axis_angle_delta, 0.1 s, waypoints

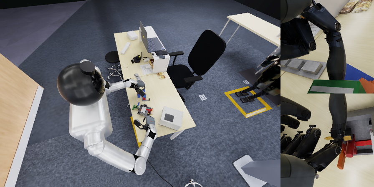R 322 -159 71, -31 13 -94, 40 92 0, 38, tips 22 90 51, 6 152 133, -22 87 78, -43 102 82, -63 120 75. L 422 171 117, 1 -7 -100, -99 -16 0, 19, tips 20 -60 63, 14 -129 133, -18 -101 59, -38 -117 63, -56 -130 67. Camera 177 -462 1081, 19 52 -83, 94 -34 0

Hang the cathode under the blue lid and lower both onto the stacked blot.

right position: 0.0 0.1 0.0; rotation: 0.32 -0.83 -0.46 0.6; gripper: 4.0; thumb: 0.0 0.1 -0.1; index: 0.0 -0.1 0.0; little: 0.0 0.0 0.0
left position: 0.9 -1.6 -0.1; rotation: -0.23 -0.58 -0.78 1.2; gripper: 0.0
